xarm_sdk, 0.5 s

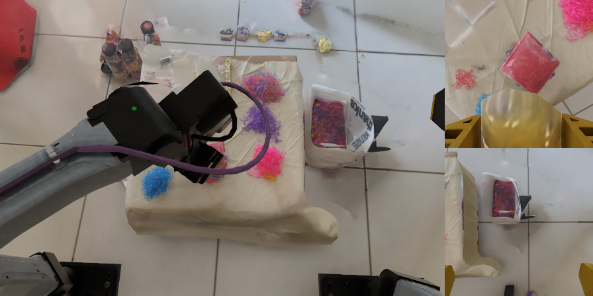R 278 -359 292, 45 -1 -89, -2 -100 0, 93. L 240 51 151, 20 -12 -97, -58 -81 -2, 52. Camera 70 -11 716, 31 2 -95, 4 -100 -1
right.set_servo_cartesian([278.5, -359.4, 292.3, 179.9, -27.1, -1.1])
right.set_gripper_position(850)
left.set_servo_cartesian([240.2, 51.4, 150.8, -179.1, -13.3, -35.8])
left.set_gripper_position(474)

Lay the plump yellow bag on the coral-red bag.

right.set_servo_cartesian([278.4, -359.2, 292.5, 179.9, -27.1, -1.1])
left.set_servo_cartesian([240.4, 39.9, 146.6, -179.8, -16.1, -36.3])
left.set_gripper_position(443)
